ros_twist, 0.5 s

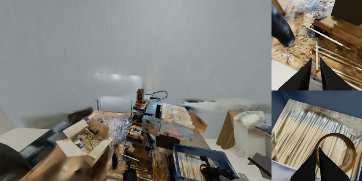R 499 -486 57, 49 5 -87, 10 -100 0, 8. L 521 117 38, 69 18 -70, 26 -97 0, 24. Base. Camera 145 58 885, 94 0 -33, 0 -100 0

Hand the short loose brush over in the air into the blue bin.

right_twist: {linear: {x: 0.000, y: 0.000, z: 0.000}, angular: {x: 0.00, y: 0.00, z: 0.00}}
right_gripper: {position: 0.000}
left_twist: {linear: {x: -0.006, y: 0.000, z: -0.031}, angular: {x: -0.01, y: 0.00, z: 0.01}}
left_gripper: {position: 0.025}
cmd_vel: {linear: {x: 0.000, y: 0.000}, angular: {z: 0.000}}
